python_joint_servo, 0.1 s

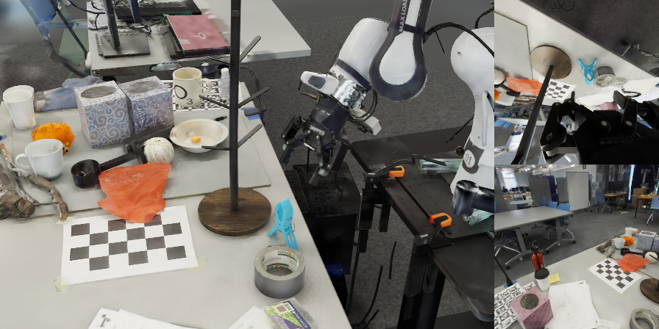R joints 73 -28 -84 -170 22 197 -63, 438 -32 171, 54 20 -82, -39 92 -3, 87. Camera 810 973 898, -21 -81 -55, -97 26 0
arm.servo_j([1.268, -0.480, -1.459, -2.963, 0.388, 3.446, -1.106])
arm.gripper.move(0.087)

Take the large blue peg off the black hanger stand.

arm.servo_j([1.258, -0.455, -1.455, -2.966, 0.373, 3.421, -1.080])
